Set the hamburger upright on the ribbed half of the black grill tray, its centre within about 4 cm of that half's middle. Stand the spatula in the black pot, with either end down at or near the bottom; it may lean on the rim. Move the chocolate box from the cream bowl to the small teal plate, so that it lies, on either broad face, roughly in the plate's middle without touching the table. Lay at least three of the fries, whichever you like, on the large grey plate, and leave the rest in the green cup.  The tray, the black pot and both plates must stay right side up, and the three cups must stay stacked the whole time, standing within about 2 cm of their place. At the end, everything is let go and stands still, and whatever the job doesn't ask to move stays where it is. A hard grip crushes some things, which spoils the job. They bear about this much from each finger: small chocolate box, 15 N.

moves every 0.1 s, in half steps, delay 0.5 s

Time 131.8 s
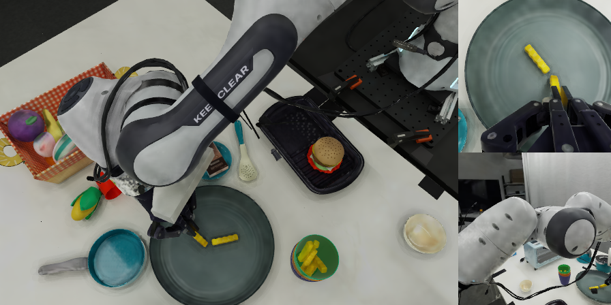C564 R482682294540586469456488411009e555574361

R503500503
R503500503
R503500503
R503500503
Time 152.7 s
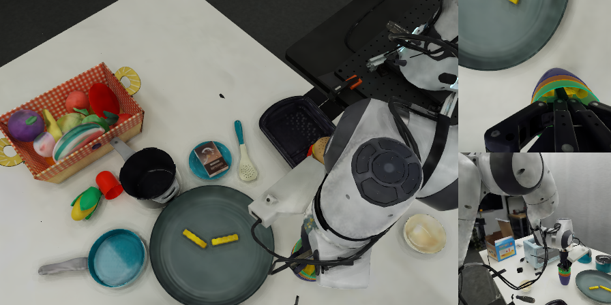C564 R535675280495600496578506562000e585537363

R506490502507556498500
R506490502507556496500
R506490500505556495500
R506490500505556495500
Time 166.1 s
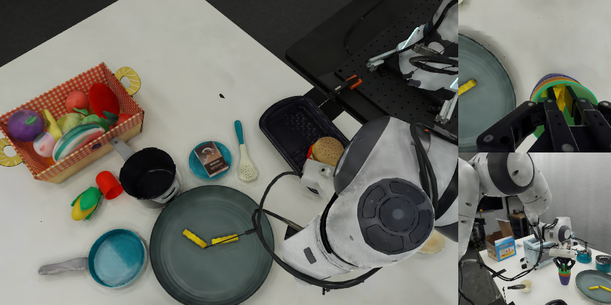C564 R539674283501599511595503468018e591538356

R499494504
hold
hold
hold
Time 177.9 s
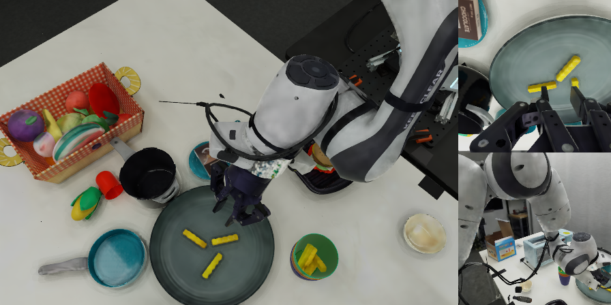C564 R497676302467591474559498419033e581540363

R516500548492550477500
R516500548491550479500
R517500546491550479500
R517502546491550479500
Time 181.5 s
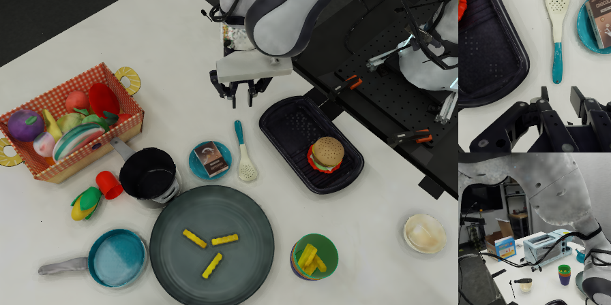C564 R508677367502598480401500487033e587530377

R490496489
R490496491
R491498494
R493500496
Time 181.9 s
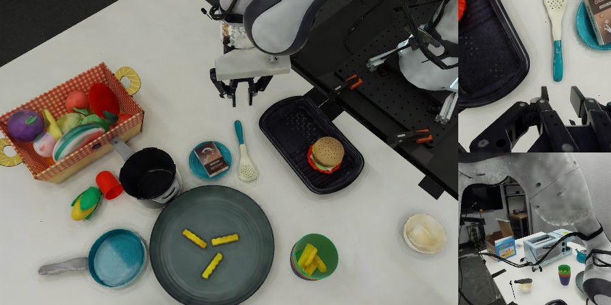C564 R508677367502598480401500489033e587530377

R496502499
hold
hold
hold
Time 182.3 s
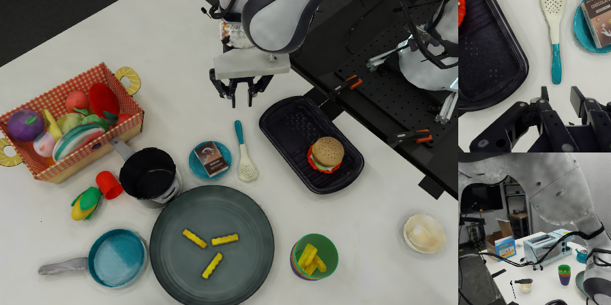C564 R507676366502597478401500490033e587530378

hold
hold
hold
hold
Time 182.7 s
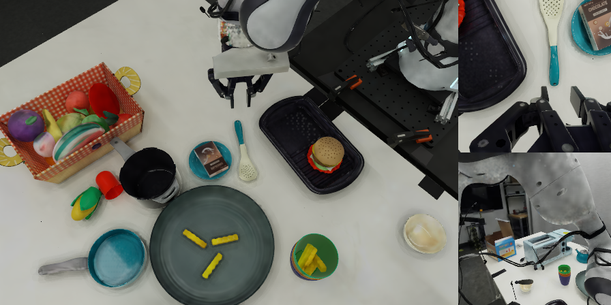C564 R507676366502597477401500489033e587530378

hold
hold
hold
hold
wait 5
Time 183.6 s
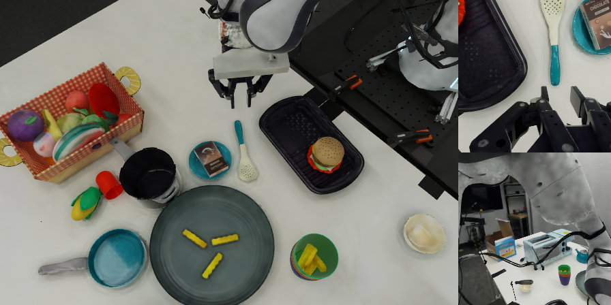C564 R507677366502597477401500489033e586530378

R499510496494500498500
R498522493488500499500
R497544487478498496500
R497556487474498497500
R494556490476496496500
R494552492480496497500
R493544488484498498500
R493534488488498499500
R497526489494498500500
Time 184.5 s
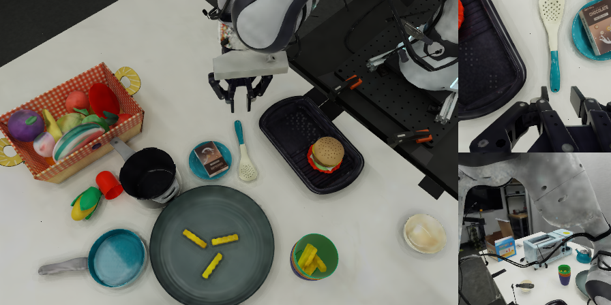C564 R507681363503595468401500489033e583532377

R499522489
R499518489498500499500
R500516494
R499516496
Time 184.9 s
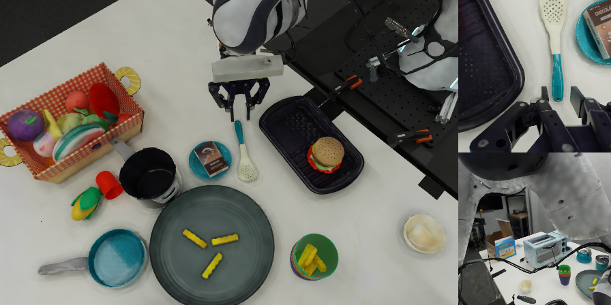C564 R507688362505591460401500488033e576537376

R499518498
R501516498
R499512502
R499506504
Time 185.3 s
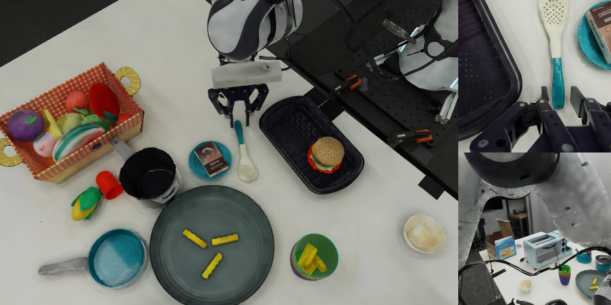C564 R507691360505591458401500488033e574539375

R498502506
R498500506
R499500504
hold
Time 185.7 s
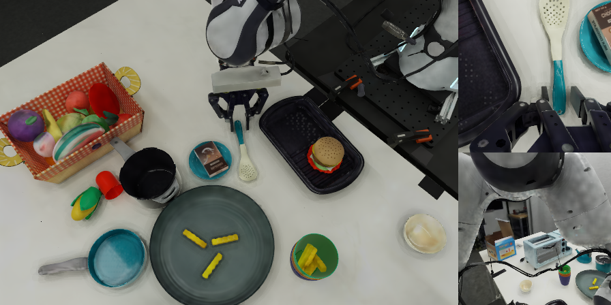C564 R507693359506591458401500488033e573540375

hold
hold
hold
R502500501500500500466
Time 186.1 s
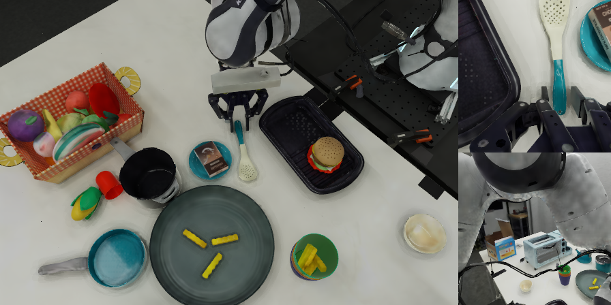C564 R507693360505590458401500488033e572541375

R502500501500500500466
R502500501500500500469
R502500501500500500479
R502500501500500500485
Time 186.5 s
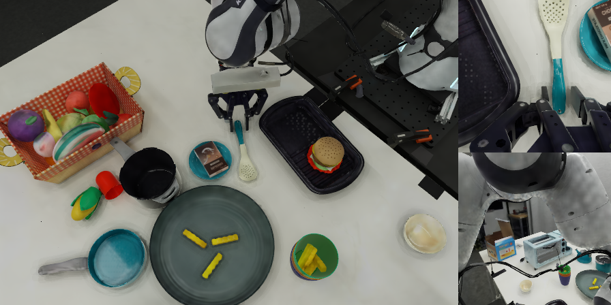C564 R506693360505591458401500488033e572541375

R502500501500500500485
R502500501500500500485
hold
hold
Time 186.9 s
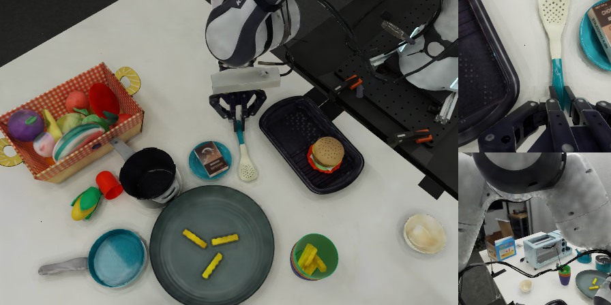C564 R506693360505591458401500488015e572540375

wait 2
R502488501
R502478501
R502454501
R502428501
R505412503
R512404503
R519418499
R524434496500498494490
R526458497500498492490
R525476499500498492490
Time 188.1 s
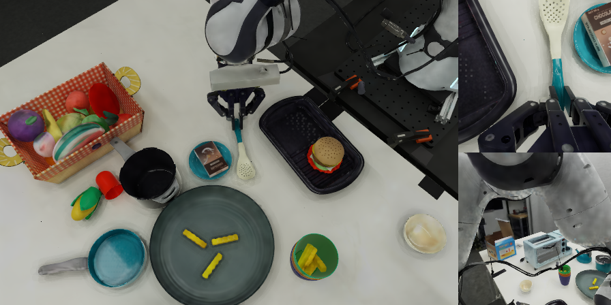C564 R504688360503591458401498488015e575538377

R523486500502500492490
R520490501502500492490
R516490500502500492490
R515488500502498494490
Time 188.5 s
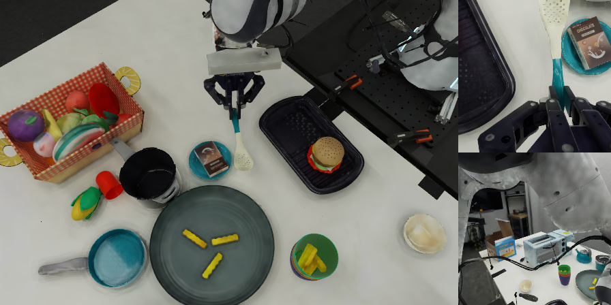C564 R504679360502590457401496488015e580533379

R513488499
R509490498
R506494500
R504496501
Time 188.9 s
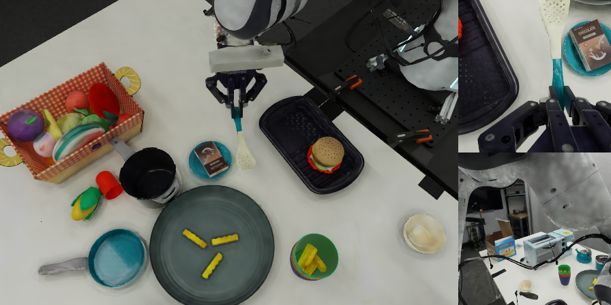C564 R505679360503590457401498488015e581532380

R500500500
hold
hold
hold
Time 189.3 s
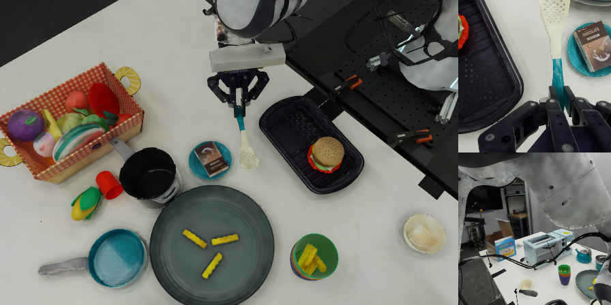C564 R506677360505591458401499487015e582532380

R494490498502502499490
R489478495504504499490
R480452490509506498490
R469430483513508499490
R462414479515510500490
R461406477515512500490
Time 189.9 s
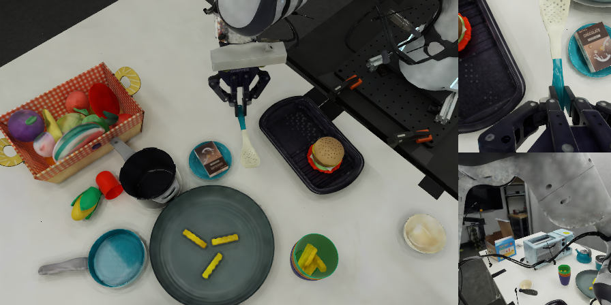C564 R507677360505591458401500487015e584531380

R462404479515512500490
R462406481515512500490
R460408481515512498490
R460412481515512498490
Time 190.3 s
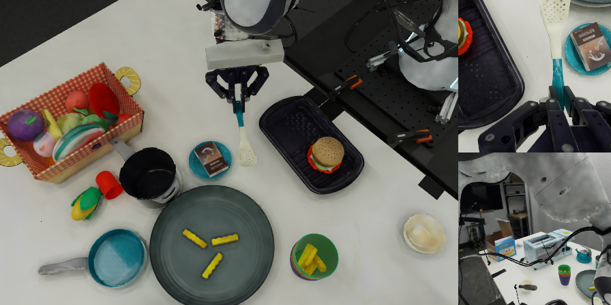C564 R504669359506593464401502490015e587529382

R449420476521516497490
R439428471528518497490
R425448463534522497490
R413468456538526496490
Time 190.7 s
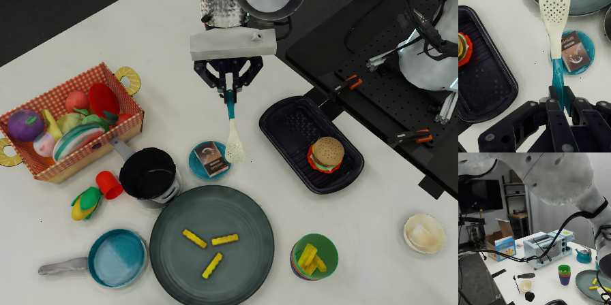C564 R500656356504596472400503496015e593525384

R401490453543528493490
R393508452548528492490
R387520451550526493490
R384524448552526493490
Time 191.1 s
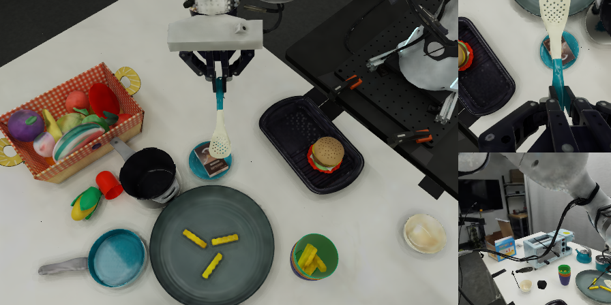C564 R494643353504599483400505505015e595525384

R384528448551526495490
R384532446549524495490
R403556453540518496490
R420582460530512496490
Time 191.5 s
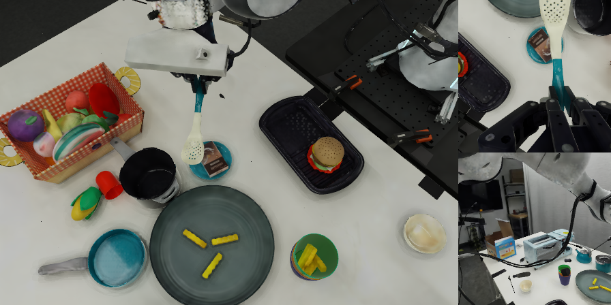C564 R484639348506600503402506521015e588531374

R443606472519504497490
R459610483509500496490
R472588488
R479574486
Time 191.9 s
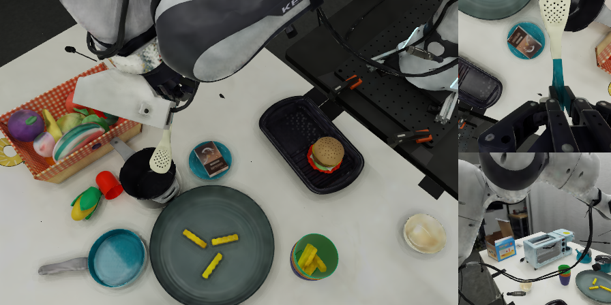C564 R472640342511596524407502536015e576545361

R480564480494498500490
R482562476492498500490
R486560475492498500490
R488560476490498499490
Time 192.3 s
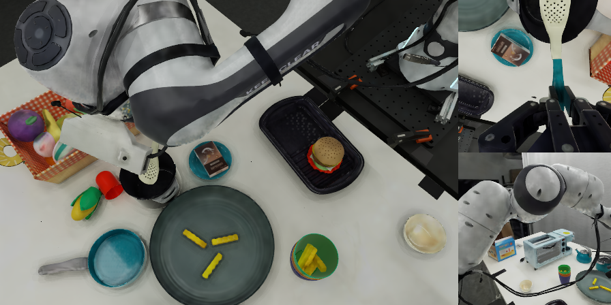C564 R468653341513593534408499539015e569557354

R488558474490498499490
R491554473490498499490
R491552473488498497490
R493552473488498497490
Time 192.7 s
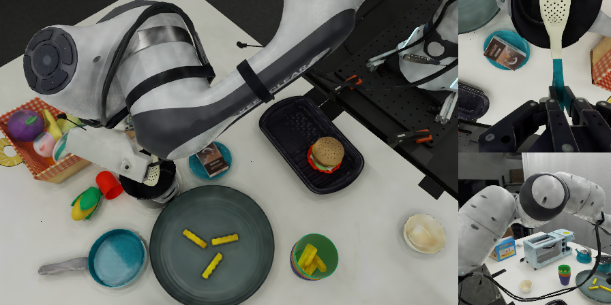C564 R467658342513593536408498539015e567561353

R493552473488498497490
R491550473488498499490
R491544473488498499490
R491540473488500499490
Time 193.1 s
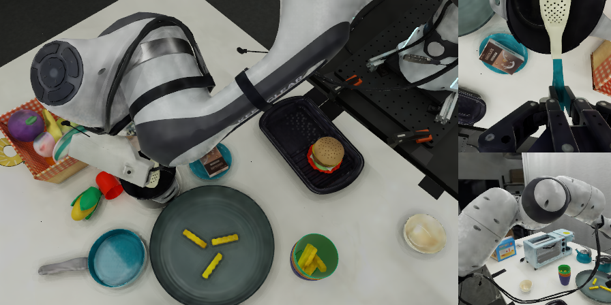C564 R466661342512592536408497539015e566563353

R493536471486500496490
R493534471486500496490
R493534471486498496490
R493534473488498497490
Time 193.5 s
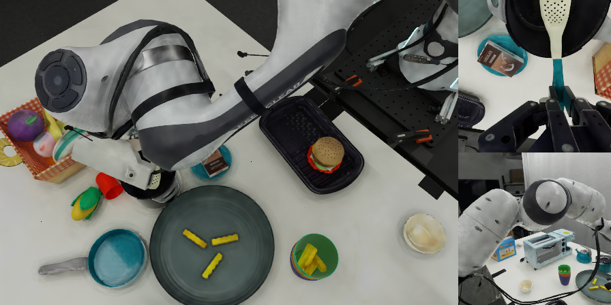C564 R466663342512592537408497538015e566564352

R491530479490498497490
R493522486494496498490
R494510492
R497502497
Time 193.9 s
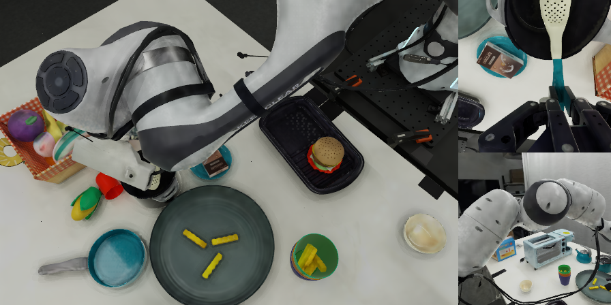C564 R466664341513593535408498539015e566565352

R501496498
R502496501
R504496501
R503498503
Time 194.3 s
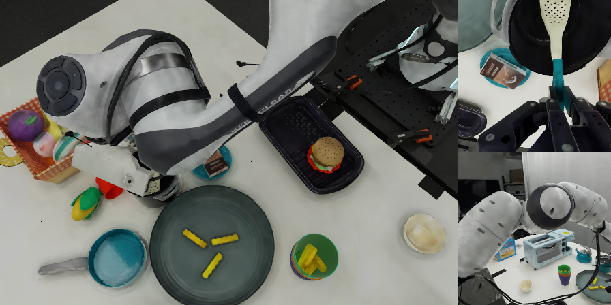C564 R465669339513594532408500539015e564567353

R503498503
R503498503
R503498503
R503498503
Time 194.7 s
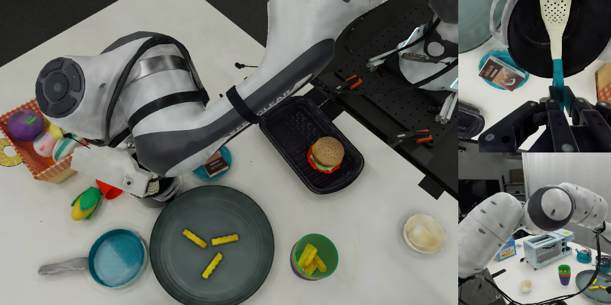C564 R465668338513594532407500538015e564567353

R503498503
R503498503500502500519
R503498503500502500519
R503498503500502500519
R504498501500502500511
R504498501
R504498501
R504498501
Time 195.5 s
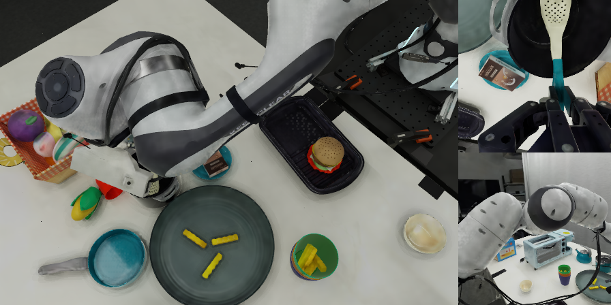C564 R465668338513594532407500538022e564567353

R504498501
R504498499
R504498499
hold
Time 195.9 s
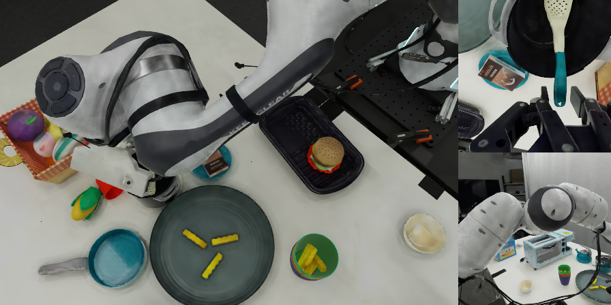C564 R465668339513594532408500538033e564567353

hold
R500490494
R498480491
R499456487498498501500
R499434487495498503500
R509420498486500507500
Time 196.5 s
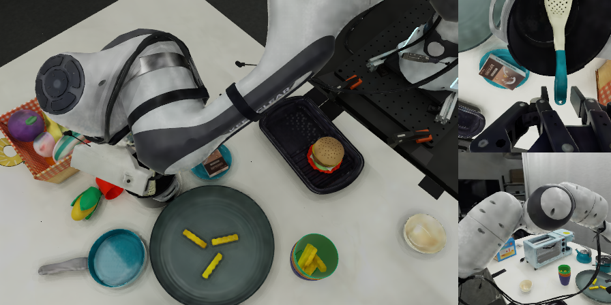C564 R465668339513594531408500539033e564566353

R522416512477500508500
R533418525470498511500
R543424534463496513500
R548430536463496513500
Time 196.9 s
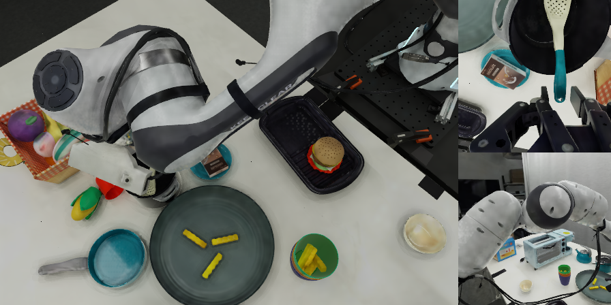C564 R465664337512595530408500539033e566563354

R553434535463494513500
R547450527472494511500
R537462518479494509500
R523480506486494507500
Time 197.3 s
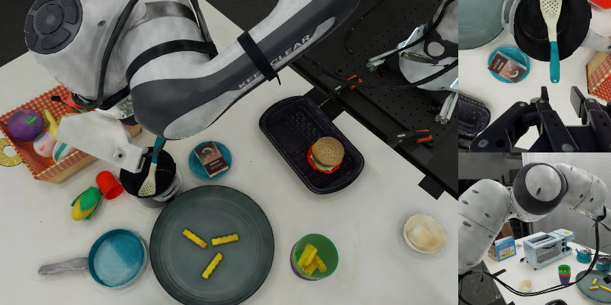C564 R465652339507598518409499540033e571552359

R510492501493494504500
R499498496497494503500
R493500496499494504500
R489500495499494504500
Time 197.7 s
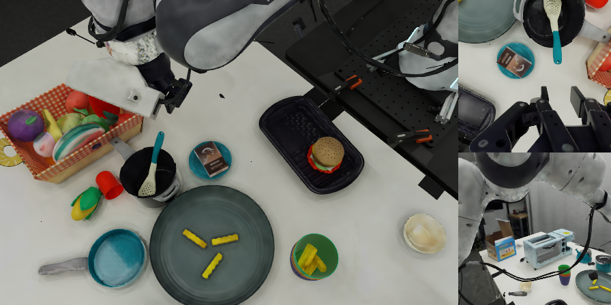C564 R471643344502600503409500541033e579539367

R486498496499494504500
R488498497
R490498499
R492498500
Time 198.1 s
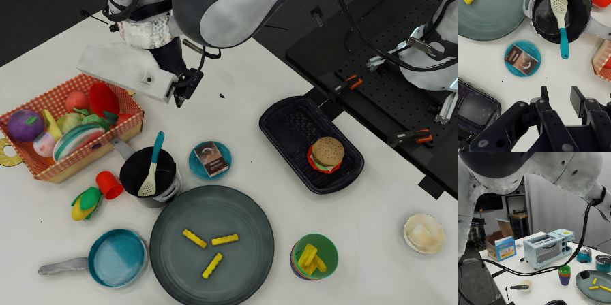C564 R474642345502600500409502541033e582535370

R494500500
R494500500
R496500501
R496500501
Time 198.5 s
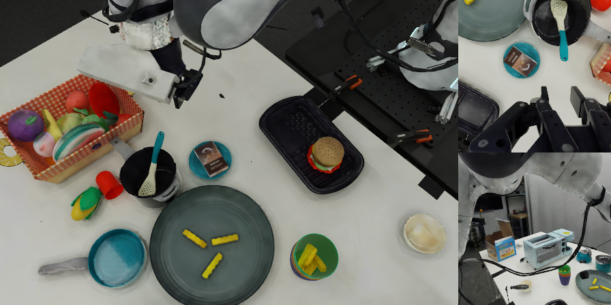C564 R473642344501600500408501538033e582535370

R496500499
R496500499
hold
hold
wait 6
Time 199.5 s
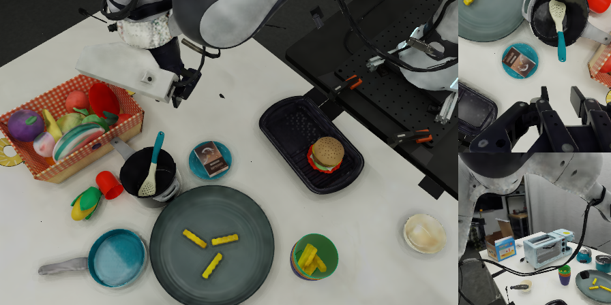C564 R473642344500600499408500538033e582535370

hold
hold
hold
hold
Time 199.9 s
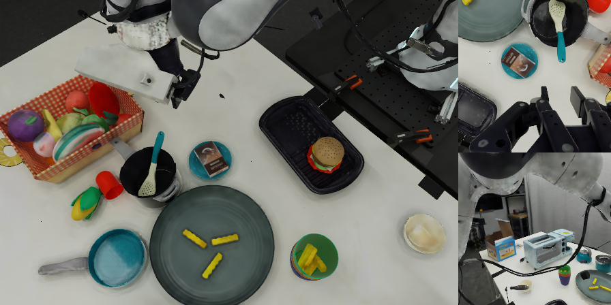C564 R472642344500600500407500538033e582535369

hold
hold
hold
hold
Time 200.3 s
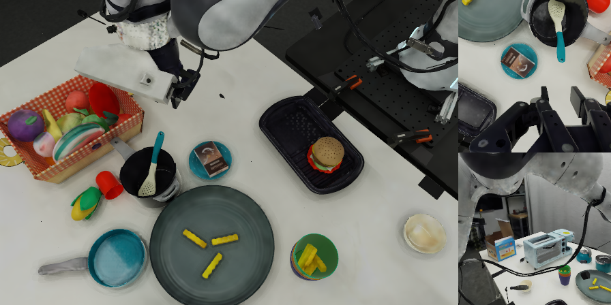C564 R472642344500600500408500538033e582536369

hold
hold
hold
hold
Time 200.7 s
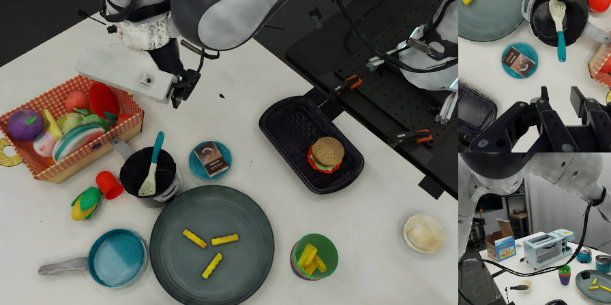C564 R473642344500600500408500538033e582536369

done
